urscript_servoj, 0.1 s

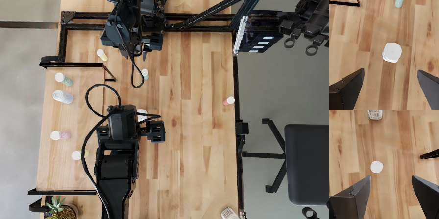R joints -12 57 45 -55 -2 -5, 37 -239 142, 4 40 -92, 99 -11 0, 54. L joints 7 111 98 -54 -1 -1, 29 -2 162, 4 -39 -92, -100 -8 -1, 70. Camera -65 21 730, 0 -13 -99, -100 -1 0
servoj([-0.2172, 0.9938, 0.7911, -0.9570, -0.0266, -0.0908]) # right
rq_move(83) # right
servoj([0.1160, 1.9347, 1.7132, -0.9395, -0.0258, -0.0130]) # left
rq_move(31) # left

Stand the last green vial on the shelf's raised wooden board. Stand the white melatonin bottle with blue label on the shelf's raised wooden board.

servoj([-0.0849, 0.9832, 0.6442, -0.8189, 0.0063, -0.0181]) # right
servoj([0.0950, 1.9901, 1.6677, -0.8423, -0.0175, 0.0071]) # left
